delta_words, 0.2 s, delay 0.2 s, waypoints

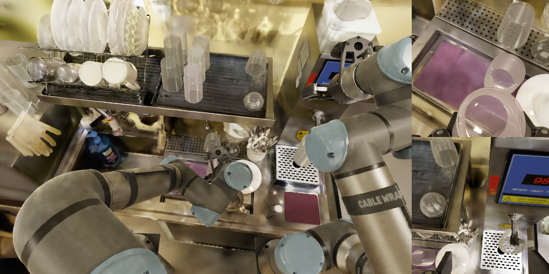R 328 538 465, 1 87 49, 100 0 -3, 88. L 43 904 389, -16 91 39, 93 0 37, 68. Camera 1090, 1 85 53, 100 -1 0

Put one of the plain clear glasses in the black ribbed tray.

L up 34 away 2 tipaway 0 close 41
